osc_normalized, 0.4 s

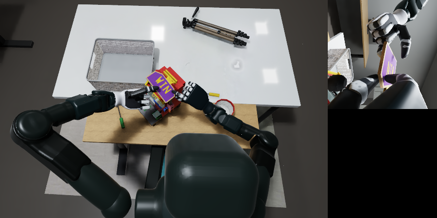R 429 42 356, 20 98 4, -6 -3 100, 4, tips -32 70 212, -23 93 205, -28 67 143, -46 80 131, -69 90 130. L 426 95 383, 34 -94 7, 25 2 -97, 29, tips 7 68 219, 1 117 214, 16 73 152, 34 84 140, 58 94 142. Camera 22 49 1137, 39 3 -92, 3 -100 -1

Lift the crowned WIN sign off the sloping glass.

[0.001, -0.001, 0.002, -0.006, -0.006, -0.002, 1.00, 0.000, 0.000, 0.000, 0.000, 0.000, 0.000, 0.000, 0.000, 0.000, 0.000, 0.000, 0.000, 0.000, 0.000, 0.000, 0.002, -0.001, -0.002, -0.012, -0.007, -0.008, 1.00, 0.018, 0.082, -0.016, 0.010, -0.056, -0.011, 0.000, 0.000, 0.000, 0.000, 0.000, 0.000, 0.000, 0.000, 0.000]
